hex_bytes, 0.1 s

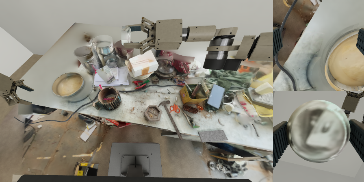R -32 188 323, -99 11 12, -7 34 -94, 59. L -564 434 192, 1 100 0, -38 0 93, 75. Base. Head 0 62. Camera 572, 1 88 47, 100 -1 0

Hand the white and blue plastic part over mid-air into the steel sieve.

800800800800800800C2566A83E7DA7E37317C3000800800804800800
